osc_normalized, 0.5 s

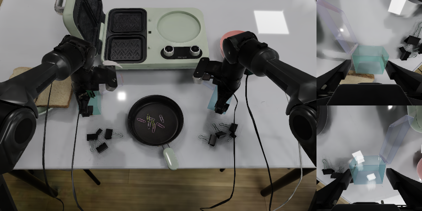R 388 -190 42, 0 -8 -100, 91 -42 3, 84. L 382 225 43, 1 18 -98, -99 -12 -3, 84. Camera 17 10 680, 47 0 -88, -1 -100 0

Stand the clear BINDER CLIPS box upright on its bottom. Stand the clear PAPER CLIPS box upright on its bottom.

[-0.002, -0.004, -0.072, 0.014, 0.019, -0.002, -1.00, -0.003, 0.000, -0.072, -0.008, 0.022, 0.001, -1.00]
